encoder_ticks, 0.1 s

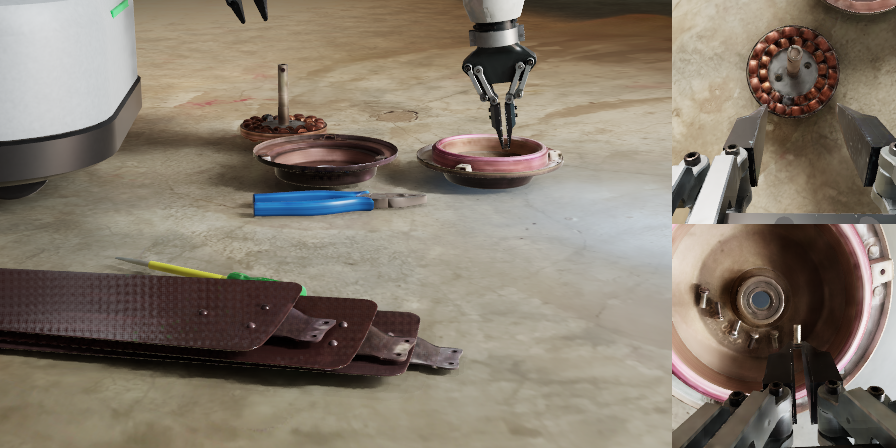R joints 9 79 -108 51 69 -26 -19, 541 -126 62, 13 2 -99, 96 -25 12, 7. L joints 10 -20 90 -128 -65 20 -32, 217 157 196, 30 -30 -90, -70 -71 0, 45. Camera 228 -1454 363, 7 95 -29, 100 -7 0
2156,2952,814,2623,2834,1749,1834,7,2159,1824,3071,589,1306,2277,1680,45

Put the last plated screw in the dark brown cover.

2139,2965,813,2589,2831,1758,1827,0,2159,1824,3071,589,1306,2277,1680,46
